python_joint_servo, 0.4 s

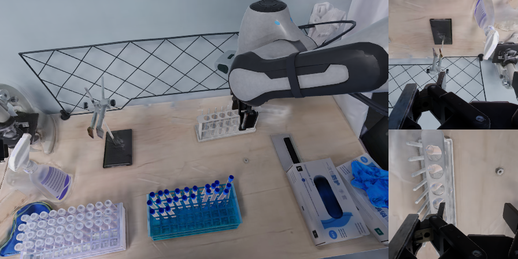R joints -23 18 40 -119 -13 130 -67, 546 -144 137, -5 2 -100, -100 -3 4, 78. L joints 4 -63 6 -158 2 126 7, 351 357 402, 50 0 -86, 0 100 0, 88. Camera 135 48 735, 54 -7 -84, -13 -99 0
right.servo_j([-0.400, 0.321, 0.703, -2.077, -0.223, 2.275, -1.163])
right.gripper.move(0.078)
left.servo_j([0.065, -1.107, 0.103, -2.765, 0.027, 2.196, 0.122])
left.gripper.move(0.088)

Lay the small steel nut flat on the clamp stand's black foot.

right.servo_j([-0.476, 0.077, 0.748, -2.411, -0.082, 2.465, -1.194])
right.gripper.move(0.038)
